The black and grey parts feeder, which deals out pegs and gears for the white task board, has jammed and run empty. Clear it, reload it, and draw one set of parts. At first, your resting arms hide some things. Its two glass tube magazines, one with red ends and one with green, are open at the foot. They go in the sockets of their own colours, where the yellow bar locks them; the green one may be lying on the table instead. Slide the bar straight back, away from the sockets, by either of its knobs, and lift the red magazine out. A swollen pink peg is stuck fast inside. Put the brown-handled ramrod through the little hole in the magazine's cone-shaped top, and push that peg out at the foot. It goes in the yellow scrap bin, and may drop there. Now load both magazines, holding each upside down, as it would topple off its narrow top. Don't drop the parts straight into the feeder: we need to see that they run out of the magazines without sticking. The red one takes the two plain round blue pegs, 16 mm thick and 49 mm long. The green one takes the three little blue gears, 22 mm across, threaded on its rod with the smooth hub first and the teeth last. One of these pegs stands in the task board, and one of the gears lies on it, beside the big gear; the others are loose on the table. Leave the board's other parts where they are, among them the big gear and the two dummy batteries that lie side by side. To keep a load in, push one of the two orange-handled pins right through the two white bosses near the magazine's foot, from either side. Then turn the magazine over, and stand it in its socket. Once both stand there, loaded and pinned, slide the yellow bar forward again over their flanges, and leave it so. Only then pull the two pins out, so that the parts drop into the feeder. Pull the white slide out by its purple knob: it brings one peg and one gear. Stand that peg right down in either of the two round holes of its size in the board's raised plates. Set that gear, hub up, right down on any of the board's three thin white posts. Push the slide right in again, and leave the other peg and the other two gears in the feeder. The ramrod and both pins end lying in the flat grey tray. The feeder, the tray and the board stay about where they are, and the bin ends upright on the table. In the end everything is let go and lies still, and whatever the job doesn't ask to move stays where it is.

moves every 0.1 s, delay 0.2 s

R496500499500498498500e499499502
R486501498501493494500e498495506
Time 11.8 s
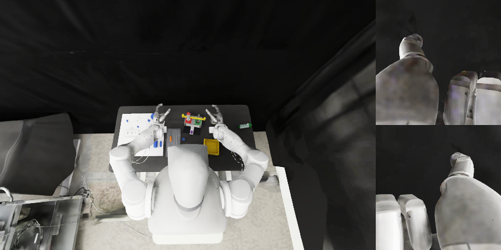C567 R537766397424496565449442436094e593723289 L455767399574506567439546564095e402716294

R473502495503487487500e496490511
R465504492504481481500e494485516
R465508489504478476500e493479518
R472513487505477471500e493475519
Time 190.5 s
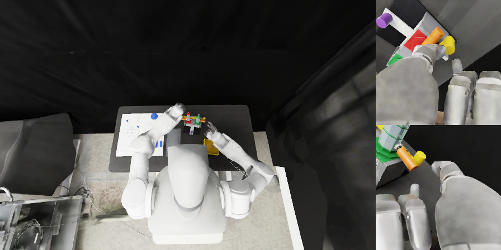C567 R535786375454508589505401512038e598733273 L485782395492600502517499598021e431714308

R484507503500504501500e482512502
R493502501e492505501
R498500500
hold
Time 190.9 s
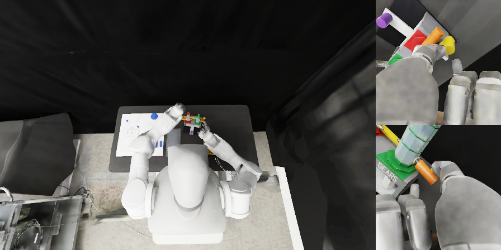C567 R526790378462506592508401510038e587741275 L485782395492600502517499598021e431714308

hold
hold
R501500506500501500488
R502501512500501500488
R501500512500501499494
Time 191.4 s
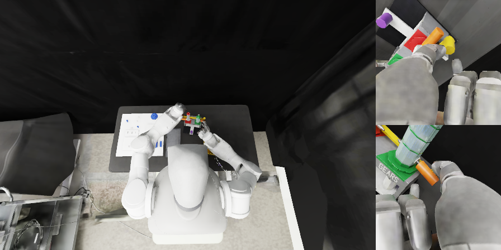C567 R526790378462507592508401510036e587741276 L485782395492600502517499598021e431714308

R500499508
R500500506
R500500503
hold
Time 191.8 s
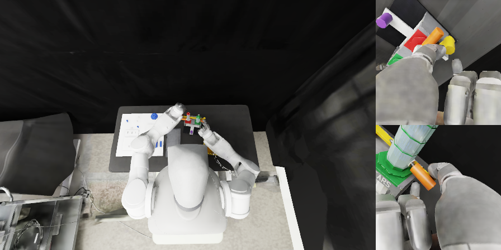C567 R527790382464507593507401511028e585741278 L485782395492600502517499598021e431714308

R500499501500500500473
R500500501500500500473
R500500500500500500489
R500500500500500500489
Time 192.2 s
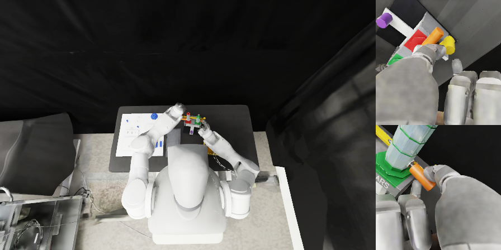C567 R527790383464507593507401511014e585741279 L485782395492600502517499598021e431714308

R500500500500500500489
R505500499
R509500498
R511501497
R511501497e511492499
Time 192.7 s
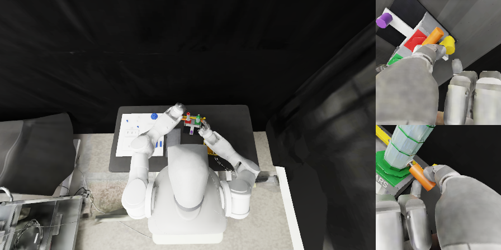C567 R528790382464507593507401511014e586740278 L485782395492600502517499598021e431714308

R511501497e511492500
R512500498
R512500497
R511501497
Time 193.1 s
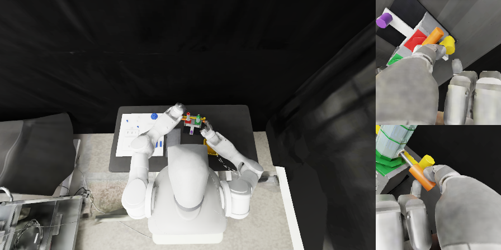C567 R533791381464507593507401510014e589738278 L485782395492600502517499598021e431714308

R511501497
R511501497
R511500497
R511499496
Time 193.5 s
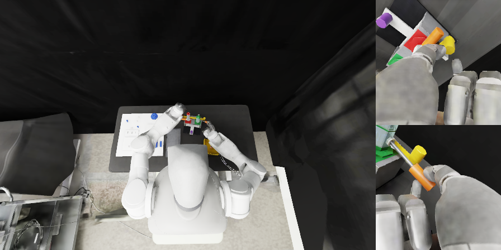C567 R537791380464507593507401510014e592737276 L485782395492600502517499598021e431714308

R507496493
R503493490
R502493491
R502492491e509492497
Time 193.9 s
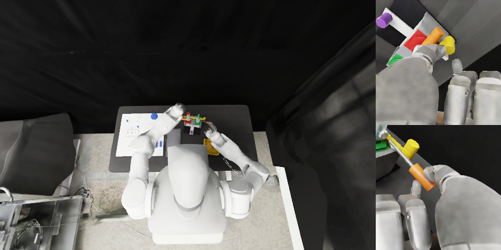C567 R540789377464507593507401510014e596735274 L485782395492600502517499598021e431714308

R502491490e510492496
R502491492
R501493490
R501492489
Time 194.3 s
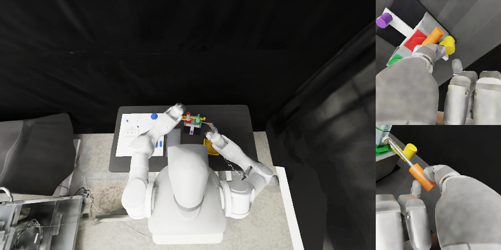C567 R540786373464507593507401510014e599733272 L485782395492600502517499598021e431714308

R502492490
R502492491
R501492490
R501492491
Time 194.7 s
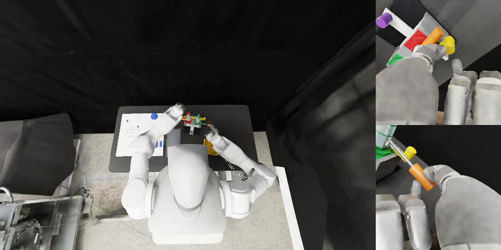C567 R541782369464507593507401510014e602731269 L485782395492600502517499598021e431714308

R501496495
hold
hold
hold
